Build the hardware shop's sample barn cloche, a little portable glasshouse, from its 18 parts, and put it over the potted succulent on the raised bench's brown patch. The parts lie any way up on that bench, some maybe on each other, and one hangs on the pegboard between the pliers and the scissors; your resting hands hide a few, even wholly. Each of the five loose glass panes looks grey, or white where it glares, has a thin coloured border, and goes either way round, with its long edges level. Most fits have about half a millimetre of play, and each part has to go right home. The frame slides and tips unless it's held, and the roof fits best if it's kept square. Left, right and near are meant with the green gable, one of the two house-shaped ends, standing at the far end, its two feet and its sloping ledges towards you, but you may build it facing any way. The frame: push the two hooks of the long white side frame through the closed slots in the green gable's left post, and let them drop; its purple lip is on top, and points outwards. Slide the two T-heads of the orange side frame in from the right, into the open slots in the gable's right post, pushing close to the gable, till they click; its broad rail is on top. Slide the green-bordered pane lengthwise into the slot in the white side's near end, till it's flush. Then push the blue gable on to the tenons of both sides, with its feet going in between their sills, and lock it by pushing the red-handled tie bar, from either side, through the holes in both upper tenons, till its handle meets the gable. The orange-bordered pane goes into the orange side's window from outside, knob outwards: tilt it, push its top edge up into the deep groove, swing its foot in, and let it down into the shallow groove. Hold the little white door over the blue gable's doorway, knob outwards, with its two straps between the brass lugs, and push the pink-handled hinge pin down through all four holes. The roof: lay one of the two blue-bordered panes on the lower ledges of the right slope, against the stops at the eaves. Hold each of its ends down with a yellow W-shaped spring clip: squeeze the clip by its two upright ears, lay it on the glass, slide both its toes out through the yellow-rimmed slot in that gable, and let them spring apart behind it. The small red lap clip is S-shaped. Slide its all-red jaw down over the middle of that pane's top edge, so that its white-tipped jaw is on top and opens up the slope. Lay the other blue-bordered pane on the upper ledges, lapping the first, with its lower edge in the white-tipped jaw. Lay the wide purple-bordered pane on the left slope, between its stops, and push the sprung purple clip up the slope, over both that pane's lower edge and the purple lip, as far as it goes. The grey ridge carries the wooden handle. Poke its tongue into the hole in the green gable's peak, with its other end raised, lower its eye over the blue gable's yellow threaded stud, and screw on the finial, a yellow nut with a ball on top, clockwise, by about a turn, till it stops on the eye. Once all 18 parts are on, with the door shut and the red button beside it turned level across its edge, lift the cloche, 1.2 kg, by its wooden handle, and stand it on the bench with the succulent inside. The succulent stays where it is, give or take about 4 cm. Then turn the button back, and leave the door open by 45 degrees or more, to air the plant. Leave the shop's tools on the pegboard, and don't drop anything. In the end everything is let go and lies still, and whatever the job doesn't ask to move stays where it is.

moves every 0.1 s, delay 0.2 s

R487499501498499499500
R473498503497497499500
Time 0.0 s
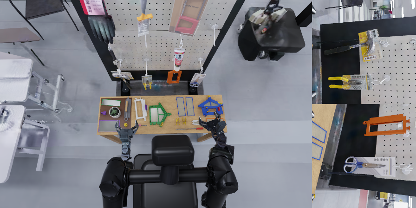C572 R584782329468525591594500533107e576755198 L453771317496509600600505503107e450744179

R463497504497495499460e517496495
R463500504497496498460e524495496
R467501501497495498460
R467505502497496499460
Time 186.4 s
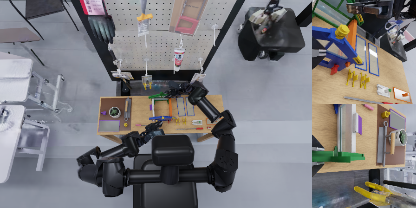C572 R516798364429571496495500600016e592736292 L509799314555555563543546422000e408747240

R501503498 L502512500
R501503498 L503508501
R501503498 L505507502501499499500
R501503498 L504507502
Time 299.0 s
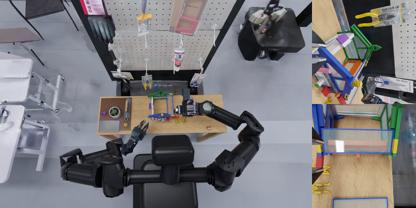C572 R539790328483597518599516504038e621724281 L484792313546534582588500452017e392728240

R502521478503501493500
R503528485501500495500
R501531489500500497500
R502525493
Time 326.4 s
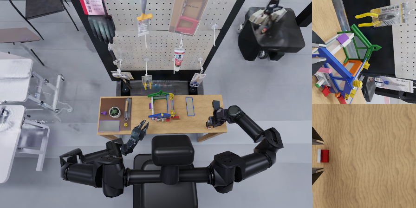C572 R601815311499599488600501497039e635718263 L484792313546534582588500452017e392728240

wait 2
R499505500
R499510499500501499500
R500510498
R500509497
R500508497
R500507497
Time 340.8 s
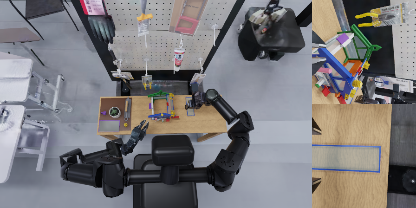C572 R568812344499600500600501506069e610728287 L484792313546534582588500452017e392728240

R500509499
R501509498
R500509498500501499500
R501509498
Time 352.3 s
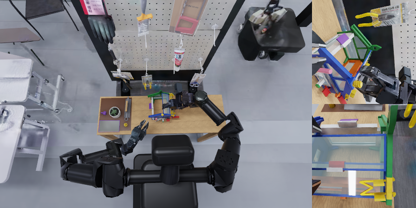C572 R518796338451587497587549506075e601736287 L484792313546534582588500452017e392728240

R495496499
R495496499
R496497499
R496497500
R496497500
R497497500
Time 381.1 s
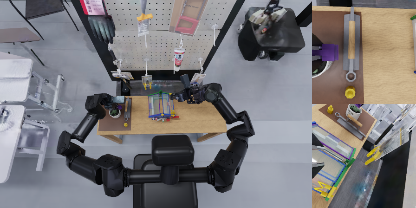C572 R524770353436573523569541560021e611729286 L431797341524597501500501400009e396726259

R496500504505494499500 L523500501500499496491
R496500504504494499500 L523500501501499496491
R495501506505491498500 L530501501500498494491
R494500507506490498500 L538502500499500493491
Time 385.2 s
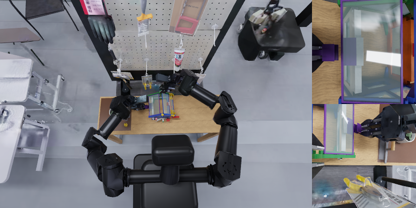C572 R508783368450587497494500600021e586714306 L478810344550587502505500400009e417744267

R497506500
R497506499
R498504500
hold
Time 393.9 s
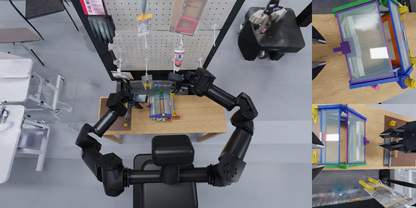C572 R528767361450587496493500600025e608706299 L475794344544590500481509402029e410737269

R522499492e517505486 L487490501507516506500
R512501495 L487492501507516506500
R503500499 L485494502507515507500
L485496501507515507500
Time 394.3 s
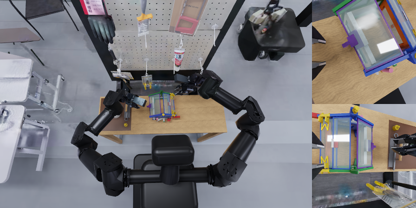C572 R536766358450587497494501600025e614707295 L469791344534594500457515411029e406732270

L486497501507516506500
L486498501506516506500
L485498502506515507500
L485498502507515507500
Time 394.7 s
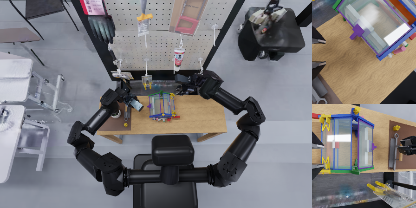C572 R536766358450587497494500600025e614707295 L464789344525597502436518426029e404728271

L486499501507515506500
L487500501506514506500
L487501501506513506500
L487502502506514506500
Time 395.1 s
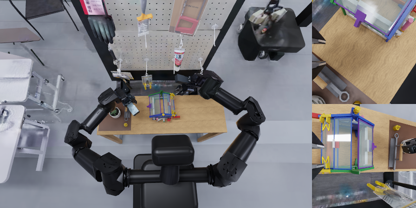C572 R536766358450587497494500600025e614707295 L458789344516599507419517444029e402725271

L487503501506514506500
L487504501506515506500
L486505501507516506500
L486507502507515506500
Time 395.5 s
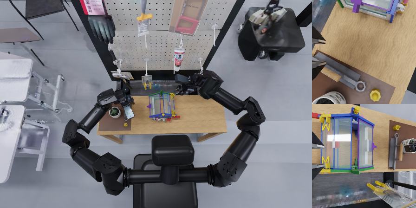C572 R536766358450587497494500600025e614707295 L453791344509599513407513465029e400723271

L486508501506515507500
L487509500506515506500
L487510500506514506500
L490508500504511505500
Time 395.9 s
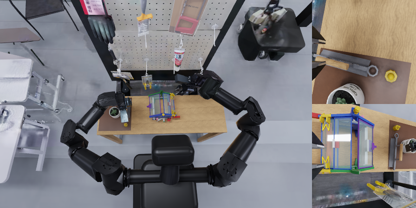C572 R536766358450587497494500600025e614707295 L446795344502597523401505491029e399721271

L495506500503508503500
L495506502503505502500e501504498
L497509501501504501500
L500506500
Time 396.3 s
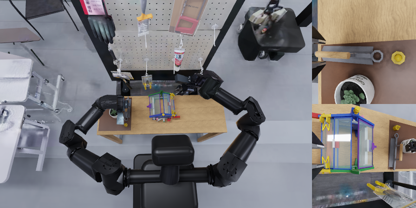C572 R536766358450587497494500600025e614707295 L444798344500596527400500501029e398720270

L500505501
L500507502
L501508501
L501508501
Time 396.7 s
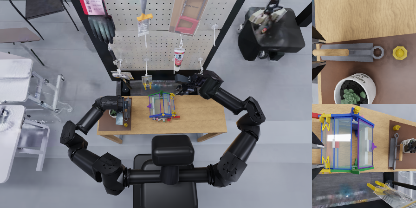C572 R536766358450587497494500600025e614707295 L443800345501596527400500503029e399722270

L501508501500501500500
L500507501
L500504500
L501501500
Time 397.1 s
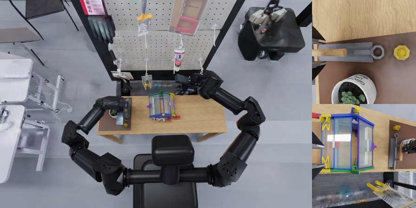C572 R536766358450587497494500600025e614707295 L443803346501596527400500504029e400723271

hold
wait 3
L501506501
L500511502
L500510501
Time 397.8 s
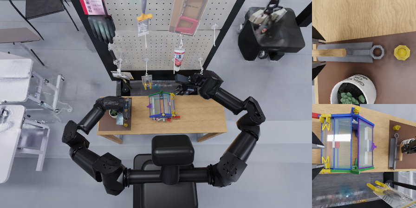C572 R536766358450587497494500600025e614707295 L443804346501596527400500504029e400723271

L500508501
L500508502
L500508501
L500507502
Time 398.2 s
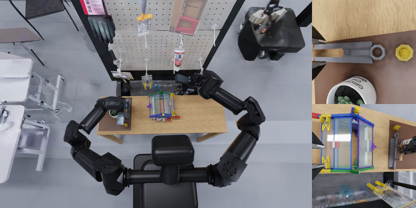C572 R536766358450587497494500600025e614707295 L443808347501596527400500504029e402724272

L500507502
L500507502
L500505501
L500502500
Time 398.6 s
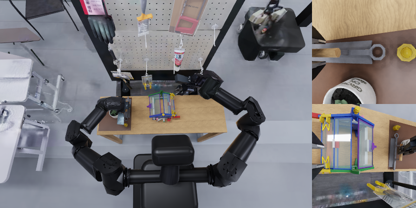C572 R536766358450587497494500600025e614707295 L443811348501596527400500504029e403725272

L500500500500499500470
L500500500500499500470
L501500500500500500482
L501500500500500500486
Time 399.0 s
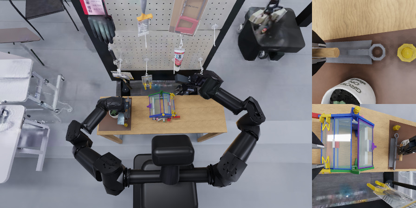C572 R536766358450587497494500600025e614707295 L443811347500596527400499503014e403726272

L501500500500500500486
L501500500500500500486
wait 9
L500490500
L500480500
L501476503
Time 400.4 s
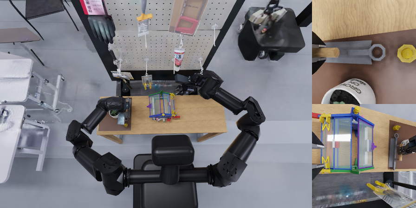C572 R536766358450587497494500600025e614707295 L444810347501597526400500503014e403725272

L504478503
L512478500500500500490
L517476500499499500490
L528469500499499500490
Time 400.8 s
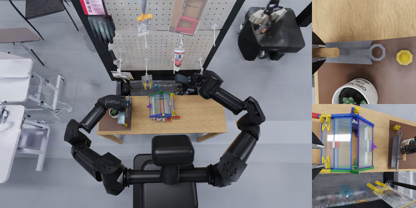C572 R536766358450587497494500600025e614707295 L448800346500597525400499502014e403723274

L536463500498499500490
L542462499498500499490
L542464499498499500490
L544468498498499500490
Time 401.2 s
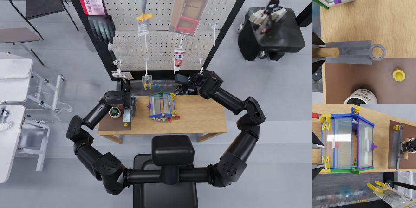C572 R536766358450587497494500600025e614707295 L460788346500598521400500501014e407723278

L547470497498499500490
L541476497498499500490
L535482498498500500490
L531484498498499500490
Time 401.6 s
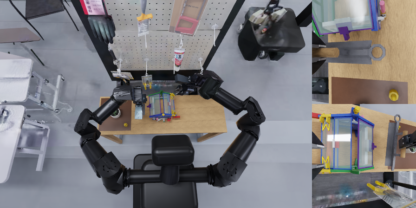C572 R536766358450587497494500600025e614707295 L479776345500599517400500499014e415723286

L519490500e508488511
L519492500499499500490e508484512
L525491499498499501490
L534489497498500501490
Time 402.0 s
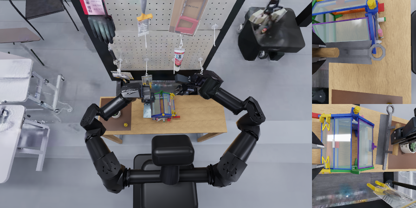C572 R536766358450587497494500600025e614707295 L489772344500599514400500497014e422722292

L519494499
L519497500499499500490e511485511
L523498499e514482513
L524496499500499501490
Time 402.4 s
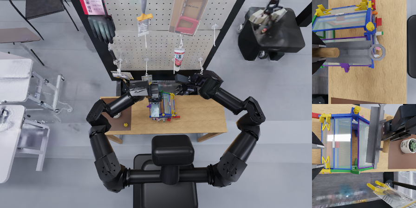C572 R536766358450587497494500600025e614707295 L501770343500599510400500496014e429719296

L519499499499499500490
L515500500499499500490
L508500501e506484507
L505503502e503482507
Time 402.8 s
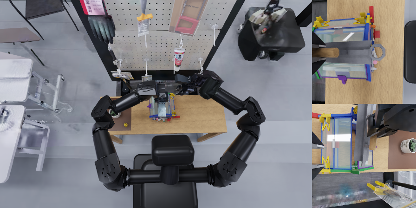C572 R536766358450587497494500600025e614707295 L510769342500600509400500495014e434715300

L501504505500500502490
L502504502
L501503502
L500505502e499492502
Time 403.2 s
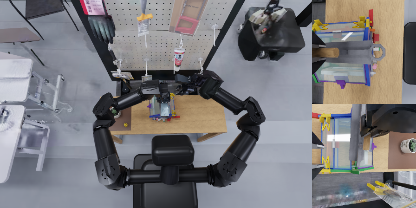C572 R536766358450587497494500600025e614707295 L512771343499600508400499495014e436711302

L500507502e499491502
L498506504
L499506503
L499503502
